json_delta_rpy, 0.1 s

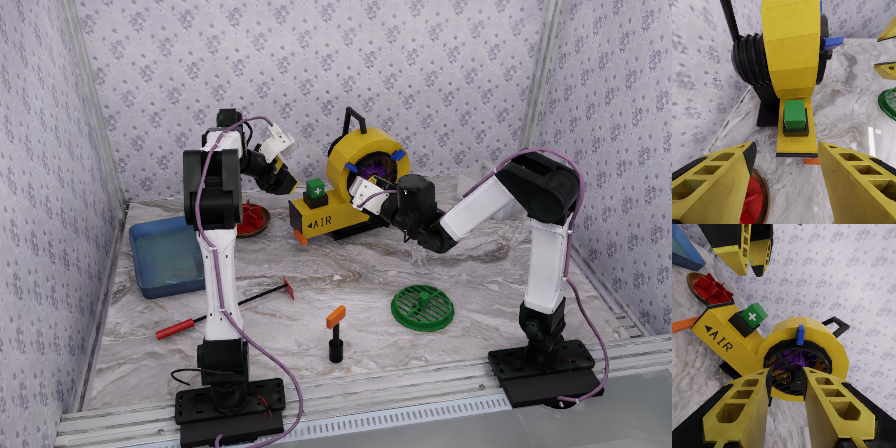R 389 -28 205, 93 37 -9, 28 -52 81, 27. L 478 139 206, 33 -76 -56, -94 -32 -12, 59. Camera -735 226 941, 80 -13 -58, -16 -99 0

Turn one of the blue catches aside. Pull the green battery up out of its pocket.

{"right": {"position": {"x": 9.4, "y": 3.2, "z": 1.1}, "rotation": {"roll": 0.1, "pitch": -0.3, "yaw": -0.2}}, "left": {"position": {"x": 1.7, "y": -9.9, "z": -6.6}, "rotation": {"roll": -0.3, "pitch": 1.4, "yaw": -0.1}, "grip": 0.63}}
